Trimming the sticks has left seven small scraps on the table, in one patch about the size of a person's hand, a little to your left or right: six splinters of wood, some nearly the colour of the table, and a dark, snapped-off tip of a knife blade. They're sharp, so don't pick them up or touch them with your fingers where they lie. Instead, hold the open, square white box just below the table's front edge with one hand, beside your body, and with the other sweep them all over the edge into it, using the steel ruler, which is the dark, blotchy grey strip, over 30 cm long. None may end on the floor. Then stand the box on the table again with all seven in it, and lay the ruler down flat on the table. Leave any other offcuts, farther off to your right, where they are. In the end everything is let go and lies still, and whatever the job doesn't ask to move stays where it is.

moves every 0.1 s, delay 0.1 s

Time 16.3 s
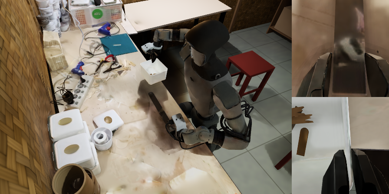C547 R507696502477597489456500590006e559641492 L535712396474570566593501536032e593677358

R471511498500504499495
R479511500
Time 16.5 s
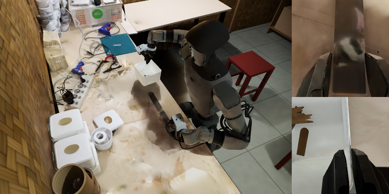C547 R499697501477597489458500591006e552643493 L535712396473570566593501536032e593677358

R491512501
R494510501
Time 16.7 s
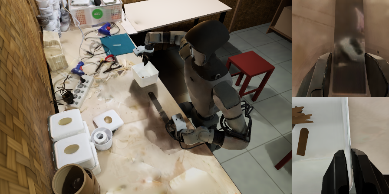C547 R497700501478597489460501592006e549644492 L535712396473570566593501536032e593677358

R495506501
R495504501
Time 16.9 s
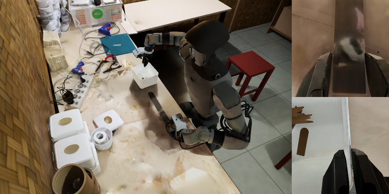C547 R497702501479597490460501592006e548645492 L535712396473570566593501536032e593677358

R494500501
R494499501
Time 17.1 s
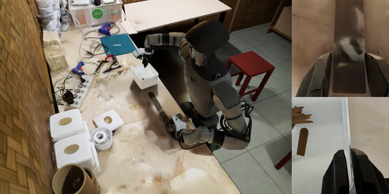C547 R497703501479597489460501592006e548645492 L535712396473570566593501536032e593677358

R495498501
R495497501
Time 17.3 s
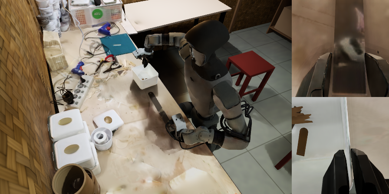C547 R497704501479597490460501592006e548645492 L535712396473570566593501536032e593677358

R495497500
R495497500
R496498500
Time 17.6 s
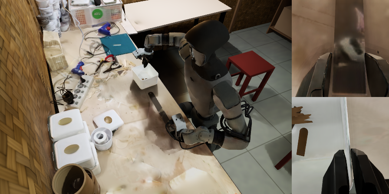C547 R497703501479597489460501592006e548645492 L535712396473570566593501536032e593677358

R497498501
R498498501
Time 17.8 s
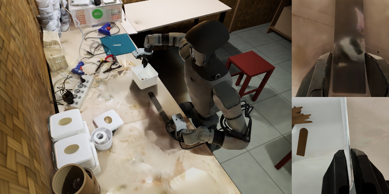C547 R497703501478597489460501592006e548645492 L535712396473570566593501536032e593677358

R498498501
hold
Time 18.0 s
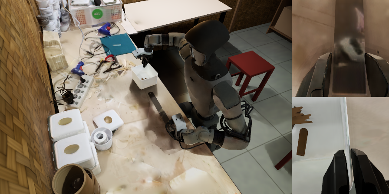C547 R496703501478597490460501592006e548645492 L535712396473570566593501536032e593677358

hold
hold
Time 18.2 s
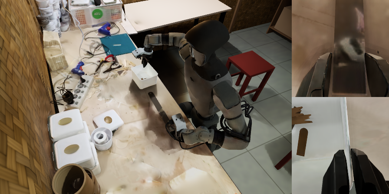C547 R496703501478597490460501592006e548645492 L535712396473570566593501536032e593677358

hold
R500500500500500500531 L499500500500499500521
R500500500500500500531 L499500500500499500521
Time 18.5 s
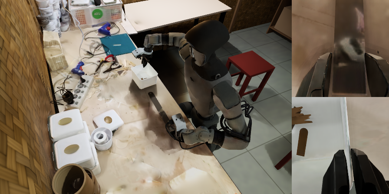C547 R496703501478597490460500592009e548645492 L535712396473570566593501536033e593677358

R500500500500500500522 L499499500500500500517
R500500500500500500505
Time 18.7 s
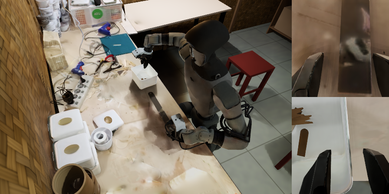C547 R496703501478597490460500592033e548645492 L534712396471570565592503538049e593677359

L502500501
L502500501
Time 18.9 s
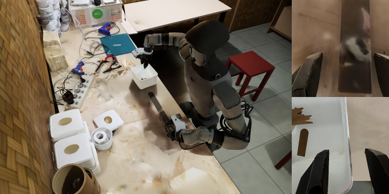C547 R496703501478597490460500592035e548645492 L534712396471570565592502538050e592677358

hold
R500496500 L501496500
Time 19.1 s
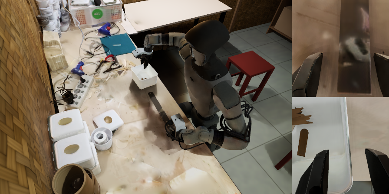C547 R496703501478597490460500592035e548645492 L534712396472570566593502538050e592677358

R500491500 L501492500
R500479499 L500481500
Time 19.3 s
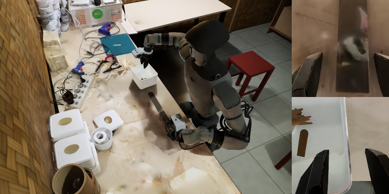C547 R495702501477597490460500592035e547645492 L535712396473570566593500537051e592677358

R501471498 L498471501
R501466497 L495464502501500504500
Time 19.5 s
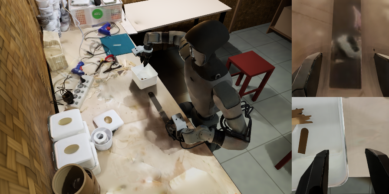C547 R496698502477597491460499592035e548643492 L536710396476571566593497537051e592677358

R500465497 L494463501501500504500
R499471497 L495470501501500504500
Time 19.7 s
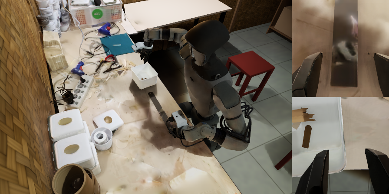C547 R496692502478597491460499592035e548639493 L536705396475571566593498537051e591676357

R499479498 L496476502500500503500
R499490498 L497485502500500503500
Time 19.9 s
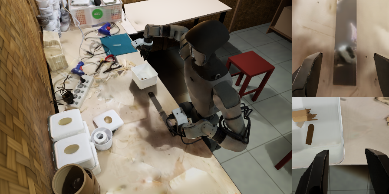C547 R495687502477597491460499592035e548637493 L536701396475571566593498538051e590676356

R500496498 L497491502500501503500
L497495501500501503500
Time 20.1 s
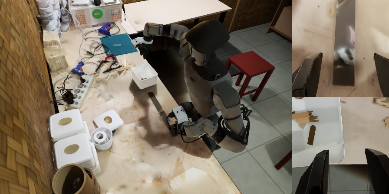C547 R495685502477597491460499592035e548636493 L536699396475571566593498538051e589677355

L496495501500501504500
L496495501500500504500
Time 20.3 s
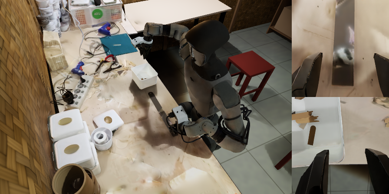C547 R495685502477597491460499592035e548636493 L536699396475571566593497538051e589677355

L496495501500501504500
L496496500500500503500
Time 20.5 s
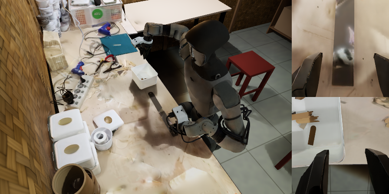C547 R495685501477597490460499592035e548636493 L536699396475571566593498537051e589676355

L497497500
L498498500
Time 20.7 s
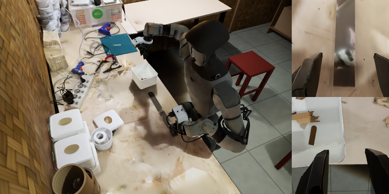C547 R495685501477597490460500592035e548636493 L535698396474571566593499537051e589677355

hold
hold
